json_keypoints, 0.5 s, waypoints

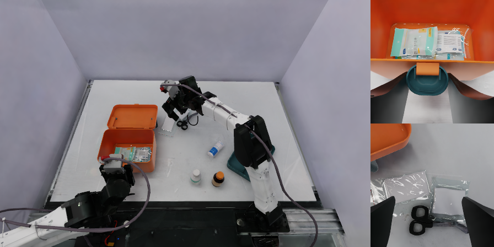R 488 41 108, 46 62 -63, 86 -49 14, 86. L 186 232 106, 94 0 -33, 1 -100 2, 49. Camera -96 9 839, 56 -2 -83, -2 -100 2
{"right": {"points": [432.6, -34.2, 183.1, 443.0, 66.8, 100.2, 533.6, 14.6, 115.2]}, "left": {"points": [72.5, 232.2, 146.3, 186.0, 197.7, 107.2, 185.4, 266.7, 105.8]}}

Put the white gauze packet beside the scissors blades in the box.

{"right": {"points": [458.5, -62.1, 144.0, 480.6, 33.7, 57.2, 565.6, -26.9, 76.9]}, "left": {"points": [71.9, 233.3, 145.3, 184.7, 220.8, 104.5, 184.8, 246.0, 104.6]}}
